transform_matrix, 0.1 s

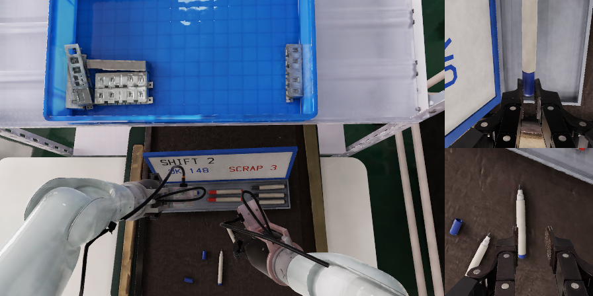R 393 4 118, 11 32 -94, 45 -86 -24, 23. L 491 220 98, 14 -4 -99, -99 -7 -13, 10. Camera 452 25 871, 22 6 -97, 5 -100 -5
right matrix: 0.885 0.452 0.112 0.393 0.399 -0.860 0.319 0.004 0.240 -0.237 -0.941 0.118; gripper: 0.023
left matrix: 0.066 -0.988 0.137 0.491 -0.996 -0.073 -0.045 0.220 0.054 -0.133 -0.990 0.098; gripper: 0.010

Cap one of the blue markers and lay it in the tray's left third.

right matrix: 0.887 0.453 0.093 0.384 0.407 -0.859 0.310 0.001 0.220 -0.237 -0.946 0.114; gripper: 0.024
left matrix: 0.065 -0.987 0.144 0.494 -0.996 -0.072 -0.043 0.221 0.053 -0.141 -0.989 0.098; gripper: 0.000
